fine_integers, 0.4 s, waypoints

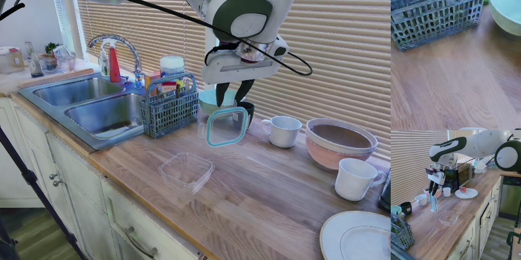R 695 -86 212, 20 39 -90, 89 -45 0, 49. Camera 134 -432 465, 68 56 -47, 64 -77 1
69512,-8608,21165,-24331,-14913,-5599,4927

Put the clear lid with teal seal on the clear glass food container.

69397,-8671,21313,-24326,-14906,-5593,4278
